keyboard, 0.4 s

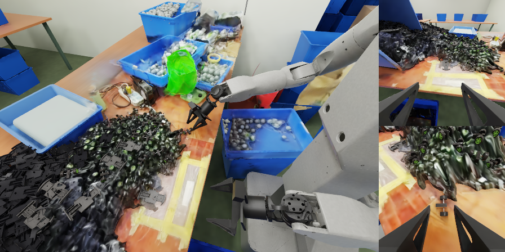R 8 624 571, -65 66 -38, -50 0 86, 49. L 68 516 160, -92 35 19, 22 3 98, 89. Camera 676, 0 74 67, 100 0 0

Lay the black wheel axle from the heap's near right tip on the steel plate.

R> a7 f19 s4
